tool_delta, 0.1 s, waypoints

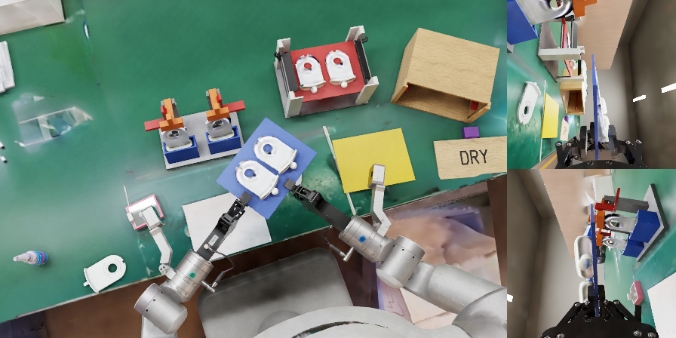R 73 886 180, -80 1 59, 1 100 -1, 4. L -19 885 147, 60 0 80, -1 -100 1, 27. Camera 1036, 0 97 23, 100 0 0

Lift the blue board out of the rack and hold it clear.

R499500501501501500496 L502500501500500500473
